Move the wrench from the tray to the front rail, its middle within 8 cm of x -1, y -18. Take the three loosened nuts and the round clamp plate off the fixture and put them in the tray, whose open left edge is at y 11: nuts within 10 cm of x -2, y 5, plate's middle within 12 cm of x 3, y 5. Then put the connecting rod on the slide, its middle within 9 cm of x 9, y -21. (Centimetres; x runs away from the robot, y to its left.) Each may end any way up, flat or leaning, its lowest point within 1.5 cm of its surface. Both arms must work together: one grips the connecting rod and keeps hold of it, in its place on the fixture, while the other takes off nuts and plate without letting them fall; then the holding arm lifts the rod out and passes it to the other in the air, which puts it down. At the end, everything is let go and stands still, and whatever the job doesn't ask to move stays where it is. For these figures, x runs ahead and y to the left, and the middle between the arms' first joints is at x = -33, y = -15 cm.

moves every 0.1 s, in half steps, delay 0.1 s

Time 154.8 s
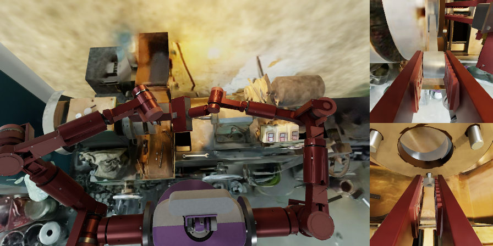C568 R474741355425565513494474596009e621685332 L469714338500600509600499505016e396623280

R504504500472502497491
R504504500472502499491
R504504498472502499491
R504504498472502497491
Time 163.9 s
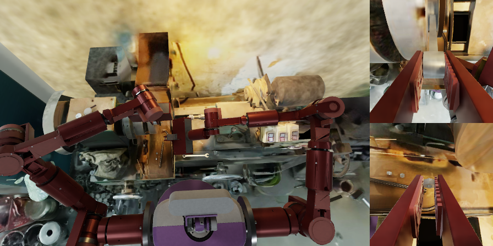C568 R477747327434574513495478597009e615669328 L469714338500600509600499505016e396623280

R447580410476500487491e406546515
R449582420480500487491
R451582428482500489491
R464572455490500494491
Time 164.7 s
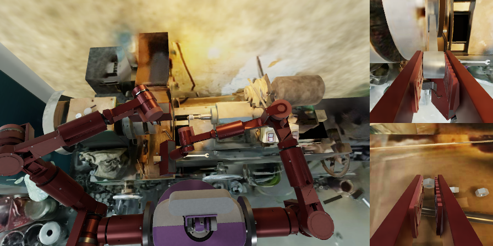C568 R462776305443582497496500600009e589685331 L469714338500600509600499505016e396623280

R500504498500500500509
hold
hold
hold
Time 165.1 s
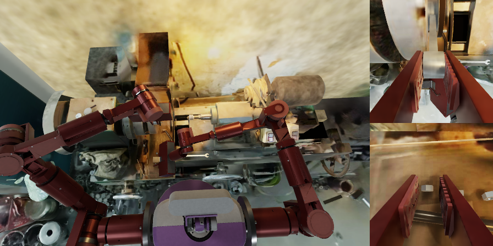C568 R461778305443582498496500600019e588689332 L469714338500600509600499505016e396623280

hold
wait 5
R504480502
R510460502
R523436517502500502507
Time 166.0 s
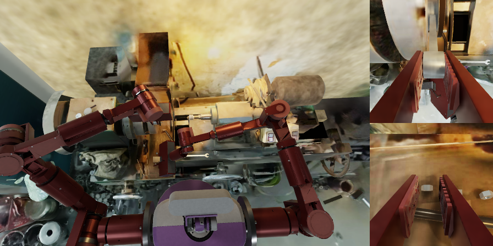C568 R462775305443582497496500600018e590687332 L469714338500600509600499505016e396623280

R535422531506500504507
R546420554512500510520
R553420572516498513518e598476499
R555420580517498515523e604484496
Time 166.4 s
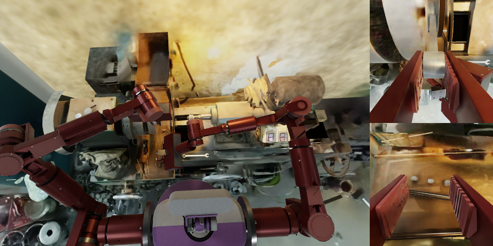C568 R470759313439579502495494600040e603679332 L469714338500600509600499505016e396623280

R553420582517500515518
R547422588521500515520
R539422593523498519516
R525432595525496521514
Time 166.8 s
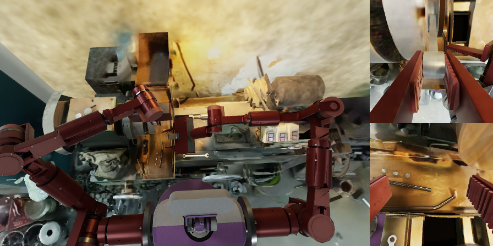C568 R480742331430570512494478597074e623677330 L469714338500600509600499505016e396623280

R513440594527494521510
R505456574521496517507
R498470558514498514505
R487492534508498508500
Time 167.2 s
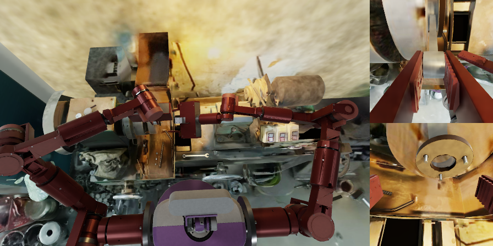C568 R482731348420557520495461592090e634681328 L469714338500600509600499505016e396623280

R476510515
R476514509
R478514503
R490508502
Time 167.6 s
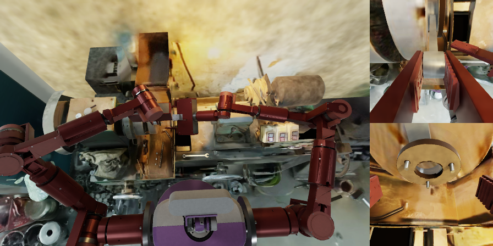C568 R478731352419554521495459591090e631684329 L469714338500600509600499505016e396623280

hold
hold
hold
R486508502
R470514507
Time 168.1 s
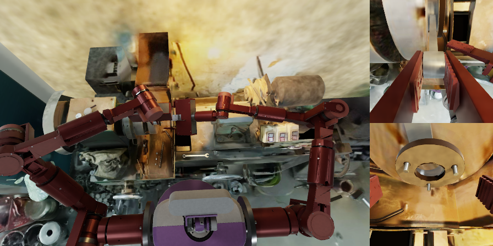C568 R477732352419554521495459591090e629684330 L469714338500600509600499505016e396623280

R470514505
R476514505
R488508502
hold
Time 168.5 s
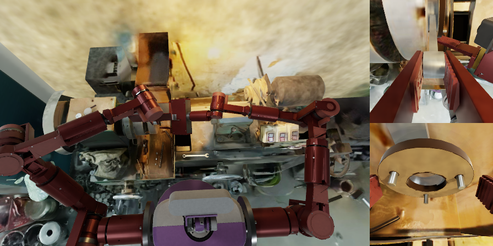C568 R471735353419554521495459591090e625686332 L469714338500600509600499505016e396623280

hold
hold
R500500500500500500460
R500500500500500500460
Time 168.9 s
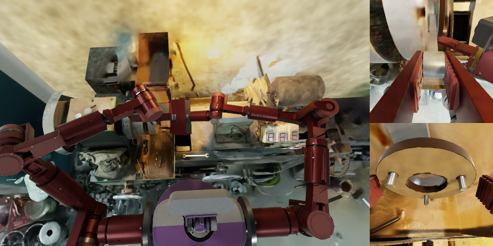C568 R471735353419554520495459591081e624686332 L469714338500600509600499505016e396623280

R500500500502500500460
R500500500500500500460
R500500500500500500460
hold
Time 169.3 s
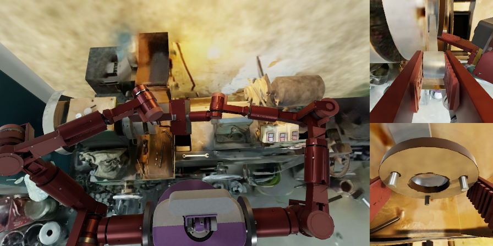C568 R471735353419554521495458591073e624686332 L469714338500600509600499505016e396623280

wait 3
R516500501
R530500501
R534502499502500498490
R532504493504498496490
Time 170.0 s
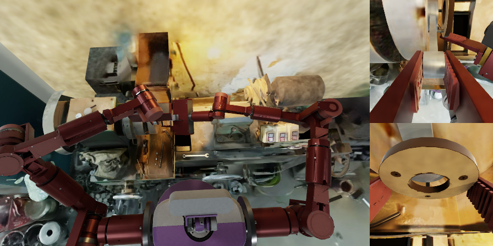C568 R475735353419554521495458591073e627686331 L469714338500600509600499505016e396623280

R527514471512494488490
R522522451517490481490
R518528445529478475490
R514532445537470469490
